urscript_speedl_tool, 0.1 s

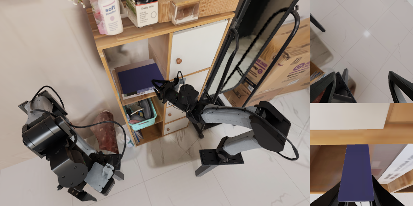R -11 567 471, -74 0 67, 0 100 -1, 31. L -174 550 50, 36 86 -36, -43 -18 -88, 83. Camera 1392, -1 84 54, 100 2 0

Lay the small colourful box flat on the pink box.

speedl(in_tool([-0.001, -0.007, 0.000, 0.00, 0.00, 0.00]), a=5) # right
rq_move(102) # right
speedl(in_tool([0.000, 0.000, 0.000, 0.00, 0.00, 0.00]), a=5) # left
rq_move(38) # left
